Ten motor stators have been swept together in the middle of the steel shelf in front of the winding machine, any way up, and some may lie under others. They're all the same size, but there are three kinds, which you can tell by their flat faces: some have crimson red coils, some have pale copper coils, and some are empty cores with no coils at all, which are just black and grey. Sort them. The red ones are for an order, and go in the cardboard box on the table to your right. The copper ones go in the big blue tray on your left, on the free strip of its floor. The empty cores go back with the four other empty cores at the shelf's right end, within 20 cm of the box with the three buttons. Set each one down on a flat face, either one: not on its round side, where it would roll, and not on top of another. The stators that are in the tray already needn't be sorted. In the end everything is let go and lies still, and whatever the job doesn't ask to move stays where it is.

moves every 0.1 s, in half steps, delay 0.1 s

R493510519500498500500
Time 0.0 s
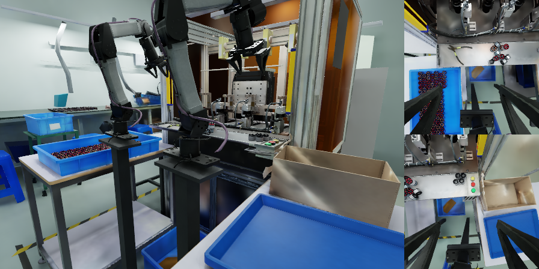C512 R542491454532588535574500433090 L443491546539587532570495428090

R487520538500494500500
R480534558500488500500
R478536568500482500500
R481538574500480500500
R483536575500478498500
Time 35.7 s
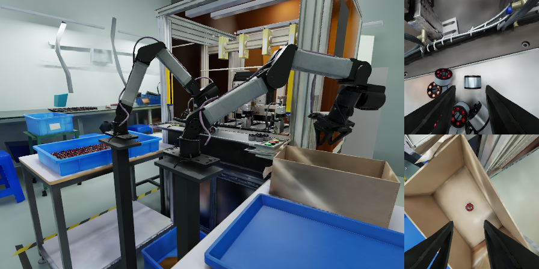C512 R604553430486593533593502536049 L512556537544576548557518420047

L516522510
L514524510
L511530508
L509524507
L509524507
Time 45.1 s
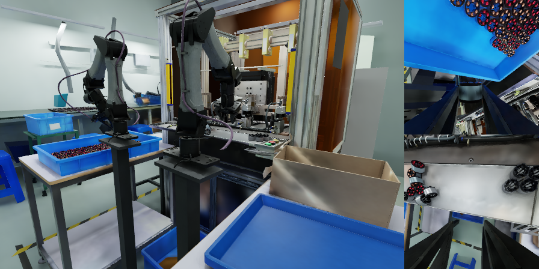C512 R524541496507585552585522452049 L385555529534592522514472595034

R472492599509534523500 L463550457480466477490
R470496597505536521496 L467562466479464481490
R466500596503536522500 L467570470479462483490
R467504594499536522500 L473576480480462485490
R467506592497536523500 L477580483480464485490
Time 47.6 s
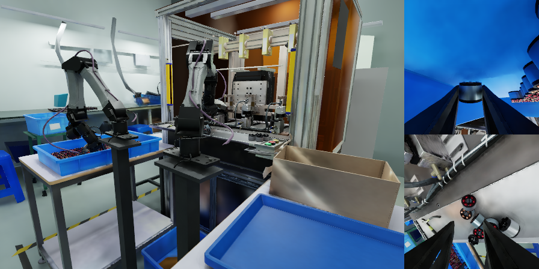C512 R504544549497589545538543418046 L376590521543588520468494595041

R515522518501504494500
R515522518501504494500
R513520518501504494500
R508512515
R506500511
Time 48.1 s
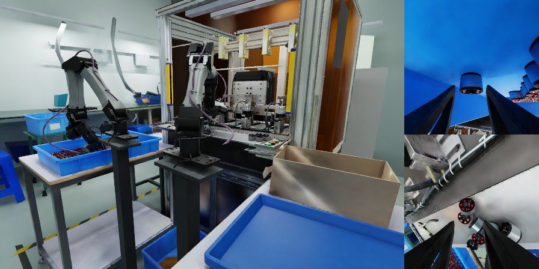C512 R505547550499590544538541417046 L376590521543588519468495595048

R503494510
R501494506
R498496502
hold
hold
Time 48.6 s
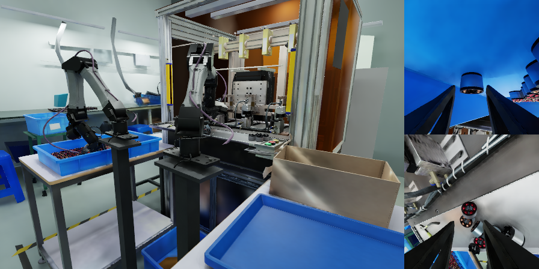C512 R506547551501589545538542417046 L376590520544588519468495595048

hold
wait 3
R497516507
R496532513
R496530513
R494536517
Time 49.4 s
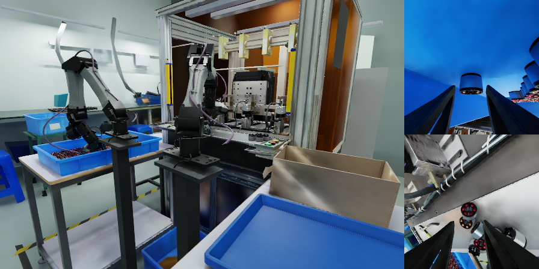C512 R506549552501589545537541417046 L376591521543588520468494595048

R494530517
R493524521
R493522519
R495520519
R494518517
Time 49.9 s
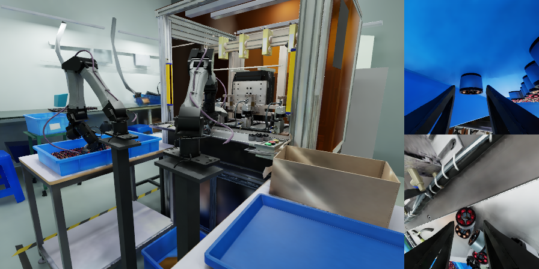C512 R506555553500590544537541417046 L376591521543588520468494595048

R494514515
R494516515
R494516515
R496514513
R497510508
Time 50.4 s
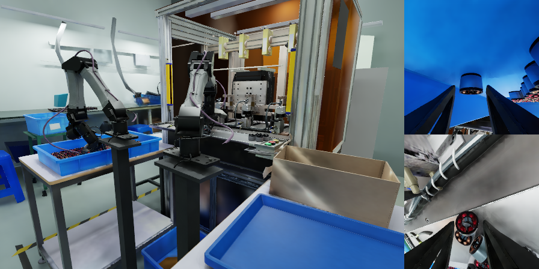C512 R505557555500590544537541417046 L376591521543588520468494595048

R497504507
R497502507
R497502507
R497504505
R498504502
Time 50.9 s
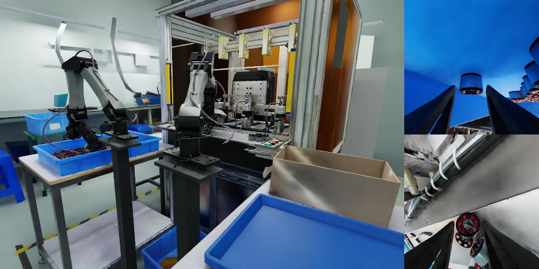C512 R505558556500589545537542417046 L376591521543588520468494595048

hold
hold
hold
hold
hold
R500500500500498500460
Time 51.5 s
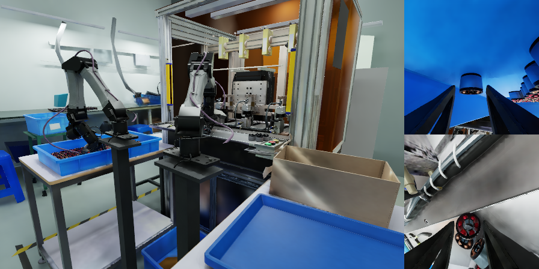C512 R505558556500589545538542417046 L376591521543588520468494595048

R500500500500498500460
R500500500500498500467
R500500500500498500467
R500500500500498500467
R500478500 L500478500
R500458500 L500456500
R500432500 L500422500
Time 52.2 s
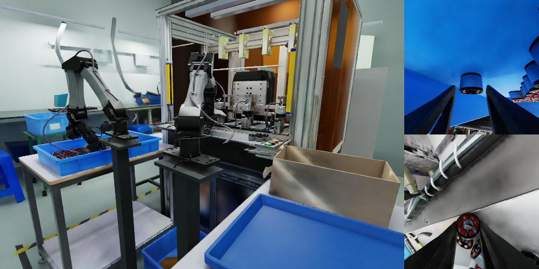C512 R505558556500589545538541417034 L376590521543588520468494595048

R499414496 L502398500
R499404492 L508396497
R498396486 L515402494497500490500
R501392480 L517418491496500488500
R502390475 L513430494497500490500
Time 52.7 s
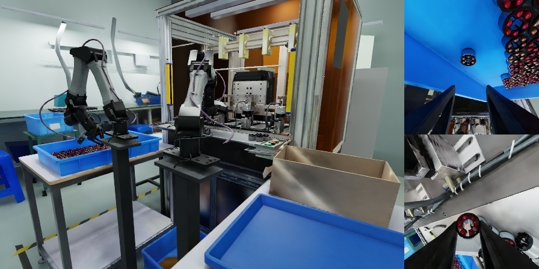C512 R505544559500589546538542418034 L375573521540589521469492595048

R514398459496502499490 L510452497497500492500
R525404450498504498490 L506472497497500494500
R536416432497506496490 L502484500
R552412426501510494490 L498490500
R563416420504514489490 L496492501
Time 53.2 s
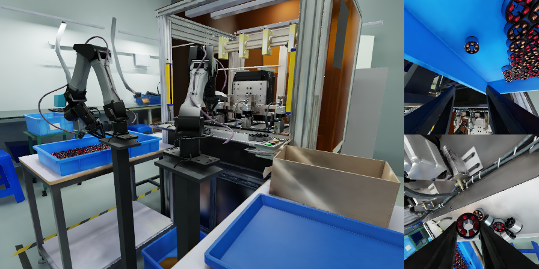C512 R508532554501590544538540417034 L377566520543588520468495595048

R565426422506516487490 L494492501
R564442426508514487490 L494494503
R559452437510514486490 L494494503
R548458455510510488490 L496496501
R541458464512510488490
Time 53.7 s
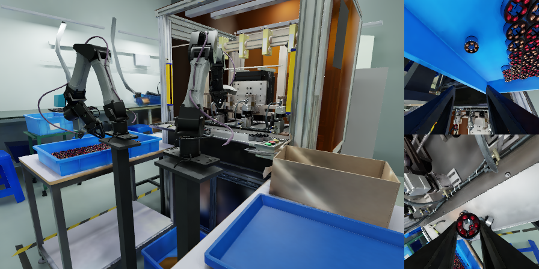C512 R519526540510590542532537413034 L376565521544588519468495595048

R534460471513508490490
R532462467511508490490
R528460472511506490490
R527460476511506490490
R523460478509506493490
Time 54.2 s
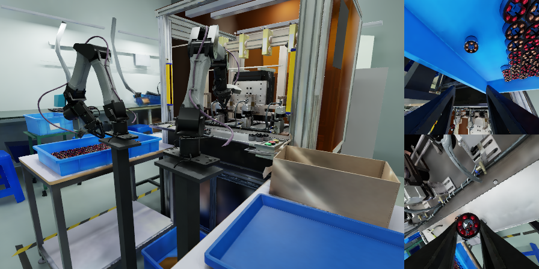C512 R524525535514589543530538412034 L376565521543588519468495595048

R521462479509506493490
R521464477509506493490
R521466475507506493490
R519464477507504493490
R513464482509504493490
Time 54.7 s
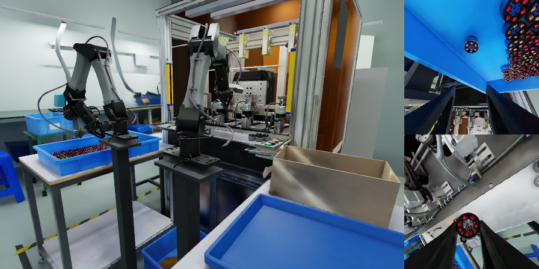C512 R527525533517589543529538412034 L376565521543588519468495595048

R510466484507502495490
R508466485507502495490
R508466489507502495490
R508466489507502495490
R506470489508502497490
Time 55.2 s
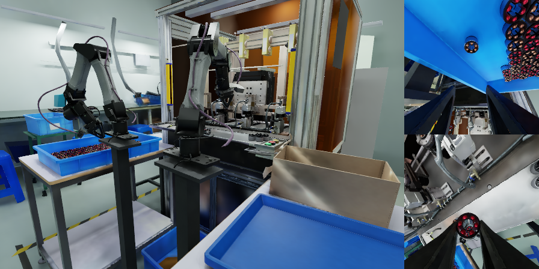C512 R528524532518588544529538412034 L376565521543588519468495595048

R505480493
R502494498
R500506500
R498510500
R498510500
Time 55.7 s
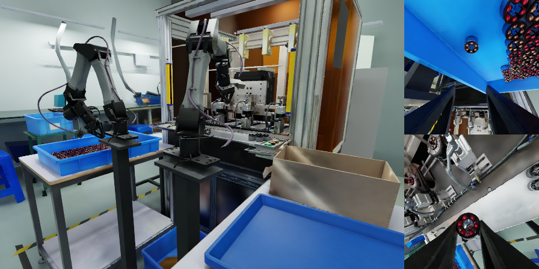C512 R529519531520586547529541413034 L376565521543588519468495595048

R498508500
R498506502
R498506502
R500506502
R500504502
R500506502
R498504502
R500504502
R500504502
R500504502
R498504500
R500504502
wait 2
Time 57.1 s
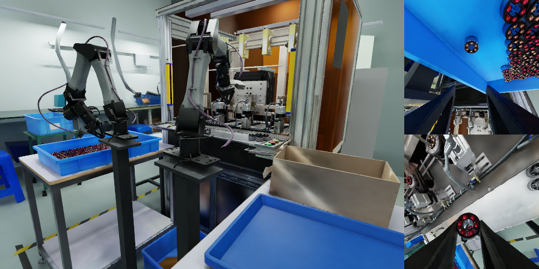C512 R529520531520586546529540413034 L376565521543588519468495595048

hold
R498496500
R500496500
R513500482500502498490
R529504465
R544510443497506496490
R554504427497510494490
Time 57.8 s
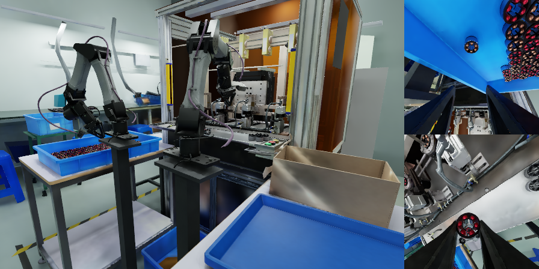C512 R531524529520587544528538412034 L376565521543588519468495595048

R554486427499512490490
R553476434502514486490
R553480434500516484490
R554488429496516484490
R558494427494518485490 L502476502
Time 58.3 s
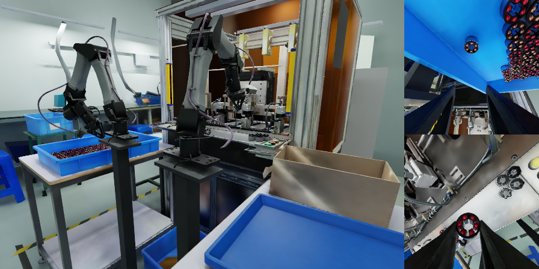C512 R542527516527589538520533408034 L376565521543588519468495595048

R560494425493518483490 L505450503500502500500
R556494425493518483490 L520430513494512501500
R554490427493518483490 L536422523488520502500
R540486446496514484490 L543442520488518498500
R542488443496514484490 L554456522482522499500
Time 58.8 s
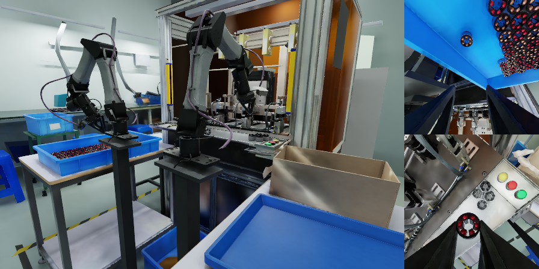C512 R554530502536589529511526404034 L377556524539591516476493597048

R545490437494516485490 L560466525478526501500
R554494425492518485490 L566470539477534509500
R559494421491520483490 L567474545478536515500
R559494421491520481490 L563480543481534519500
R555494423491518481490 L561486542483532521500
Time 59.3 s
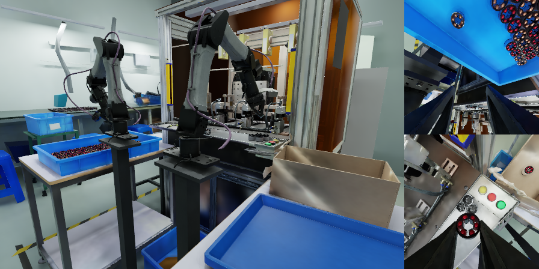C512 R564533491543588520502521402034 L390550531536593498503501600048

R556492425491518481490 L562490539487530524500
R557490423491520481490 L564492539492530525500
R557490423489520481490 L566492535496532525500
R557492423489520481490 L564492537500530526500
R555496423489520481490 L566492535506530525500
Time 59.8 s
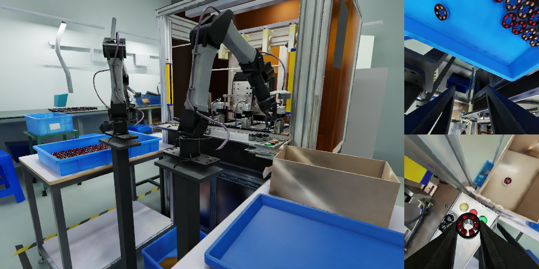C512 R576535477551586508491515402034 L404549538520597485532509595048

R555502421487520484490 L569494532510530525500
R555504421486520484490 L571494530512530525500
R555508423486520484490 L571494532515530522500
R555518421484520486490 L573492532519532519500
R553526421484520488490 L573496532521532519500
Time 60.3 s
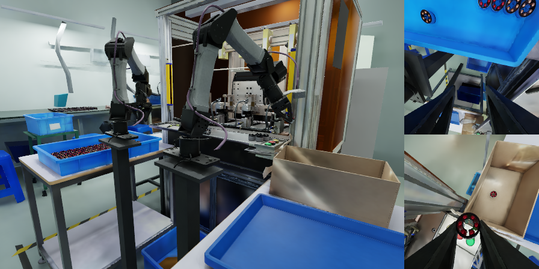C512 R588535463559581497479512403034 L420548541503599486555510583048

R551528422484520488490 L577496527521532517500
R551526422484520488490 L579498527522530515500
R551526424484520488490 L581500527522530513500
R553526423484520486490 L580504525522530511500
R554528425484520486490 L582506522522532511500
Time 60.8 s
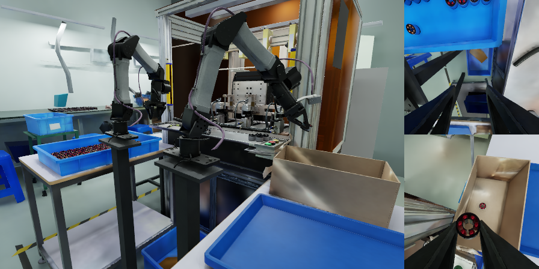C512 R600541449562577484468506405034 L436547543494600500575505566048

R554526425484520486490 L584504522524532509500
R552526426484522486490 L586504522524532509500
R554524427486522484490 L588504523525532506500
R557522431485522482490 L588504523525532506500
R561518432485522482490 L590504521525534504500
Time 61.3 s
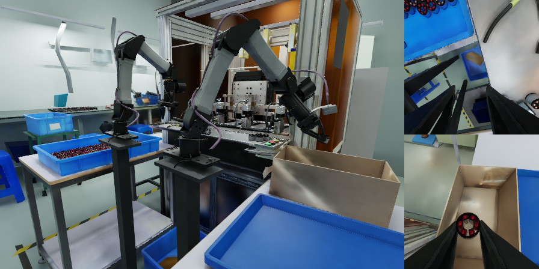C512 R609550435562573471457500410034 L453547544492599514589501546048

R563518434487522480490 L592504521525534504500
R563518434487522480490 L594504521525536504500
R557524435485522480490 L594504521525536504500
R555528437485522480490 L596504520525538504500
R550534442487520482490 L596506520525538504500
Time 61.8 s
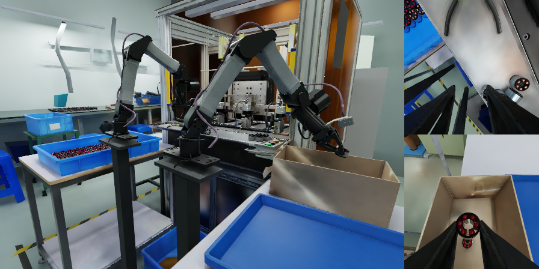C512 R620559422562566458446498416034 L470547544496596527597497524048

R548538444487518484490 L598506520525538506500
R545544449490516485490 L598508520525536504500
R541548451492512487490 L600508520523534505500
R535554461494508489490 L594510519521526503500
R529558465495506491490 L589512517517520504500
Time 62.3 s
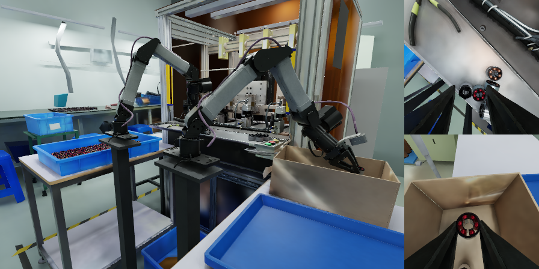C512 R627572413561562451440496420034 L487547545502593538600498501048

R525562476495504491490 L569520516512512502500
R520558485497504490490 L549524515510508503500
R515542490497504490490 L528526512509504505500
R511530492499504490490 L520520511507504503500
R513520492499504490490 L520514509506504501500
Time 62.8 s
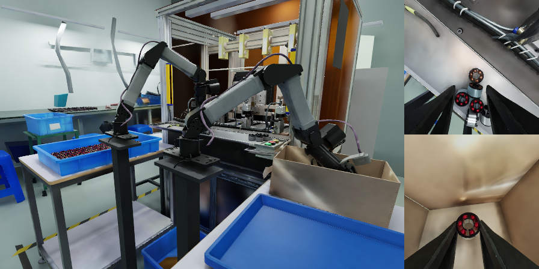C512 R629586409561561449439495421034 L496549547504591541600498495048

R513518492499504492490 L518512510506504501500
R509518493497504492490 L518512510506502501500
R505516491497504494490 L518512510506502501500
R503514492 L517512508506502501500
R503512492 L511512506
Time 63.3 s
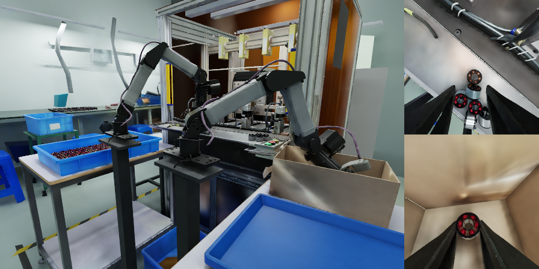C512 R630592409562560449439497421034 L497550548504590542600499494048

R505510491497504496490 L507508503
R503512492 L505502503
R503512492 L503498504
R501508492
R501504492
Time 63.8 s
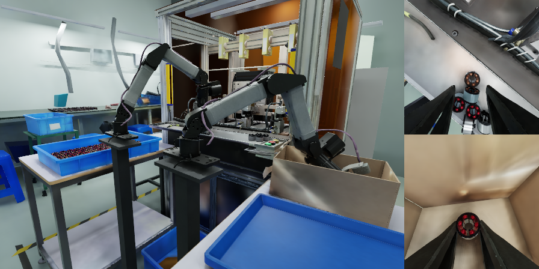C512 R631594409562559449439497421034 L498551548504590544600499494048

R501500492497504496490
R501498492497504496490
R501498492
R501500492
R499500492
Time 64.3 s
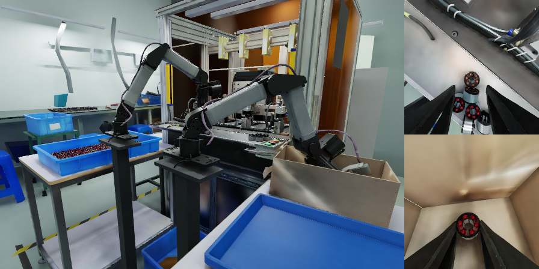C512 R631594409563559449439497421034 L498551548504590544600499494048

R499500492498504498516
R499498494498502498516
R499498496500502498515
hold
R496504501
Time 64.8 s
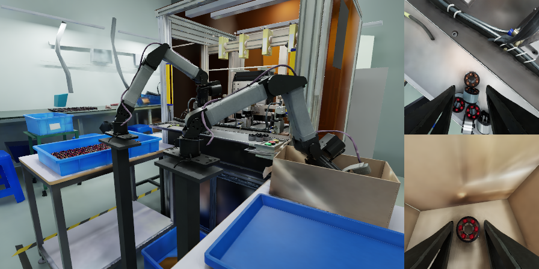C512 R632593408563557447437497422049 L498551548504590544600499494048

R496504501
R496504501
R496504501
R496504501
R496504501
R496504501
R496504501
R496504503
R496504501
R496504501
R496504501
R496504501
R496504501
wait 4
L504520501
L505536503500502498500
L507538503
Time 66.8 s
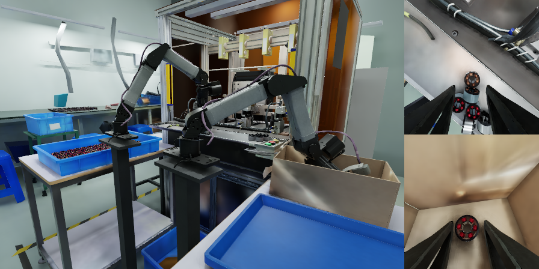C512 R631594408563558448438497422049 L498552548503590544600499494049

L503540504
L501538504
L499538504
L497536505
L496532503
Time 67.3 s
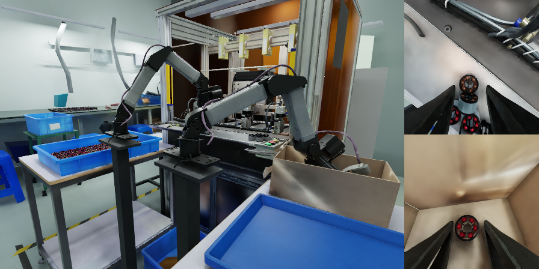C512 R631594408563558448438497422049 L499557549504590544600499493049

L496530503
L495528505
L495530505
L493526505
L492522503
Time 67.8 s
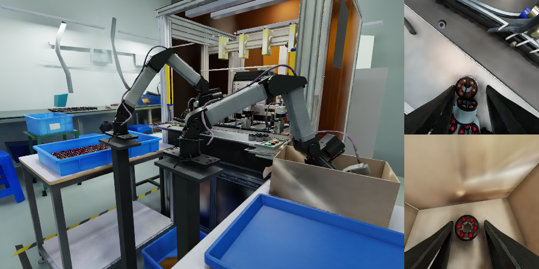C512 R631594408563558448438497422049 L500561549505589545600498492049

L490516503
L490514501
L490514501
L488514502
L490510501
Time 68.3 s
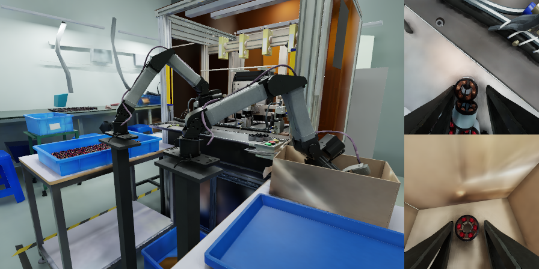C512 R631594408563558448438497422049 L500562550505589545600498492049

L496506501
hold
hold
hold
hold
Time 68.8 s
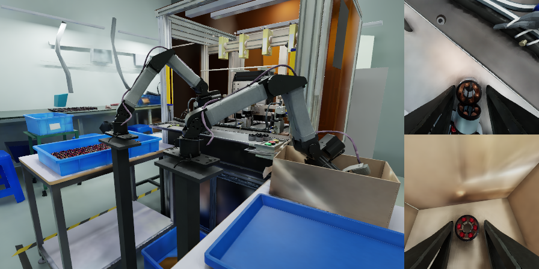C512 R631594408563558448438497422049 L499563550505590544600498492049

hold
L498500498500500500460
L498500500500500500460
L500500500500500500468
L500500500500500500467
L500500500500500500467
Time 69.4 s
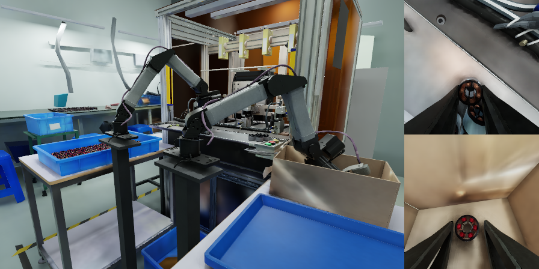C512 R631594408563558448438497422049 L499563550505590544600498492034

R502478500 L500482498
R502456502 L500462500
R502416502 L498438500
R510372503 L502412500
R521336503501500492500 L503390504
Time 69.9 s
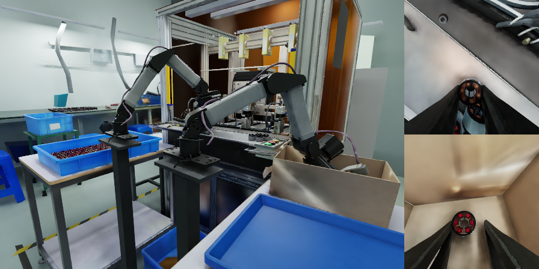C512 R628592408560560447438494422049 L498563549503590543600501492034

R523326505501500490500 L503372508503500492490
R512350502 L481384511505504491490
R500380500 L460406514505508491490
R494420499 L453434513503508495490
R494424499 L441456513502512498490
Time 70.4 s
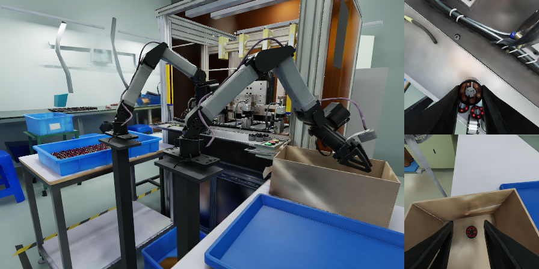C512 R632565408563557448438498422049 L494549550505590542600499490034

R500414500 L443464514503518495490
R506404501 L433468514503522493490
R512396502501500492500 L438460521506524489490
R517412504501500490500 L449458526508526487490
R514434502501500492500 L461462524510526486490
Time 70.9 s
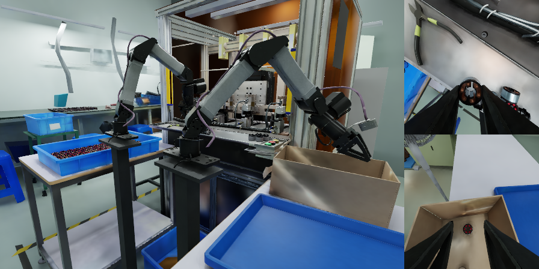C512 R630557408561560447438494422049 L477548551505592539598502482034

R512452502501500494500 L475468520508522489490
R510458503501500494500 L485470518508520489490
R515456504501500492500 L490470518508516489490
R517454504501500490500 L492468515508514489490
R517456504501500490500 L494468515508512489490
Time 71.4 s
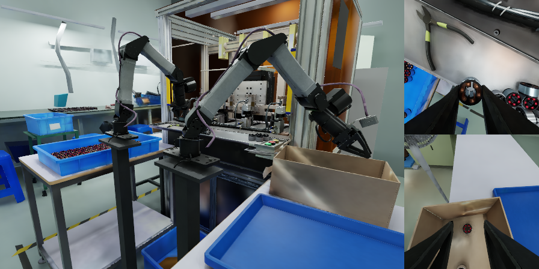C512 R630555408560560447438494422049 L468549553510592537596501471034

R510466503501500492500 L500466516510510488490
R506480501 L500468516508508489490
R500496500 L500468514508506489490
R498506500 L498470514508506489490
R498506500 L498470514508506489490
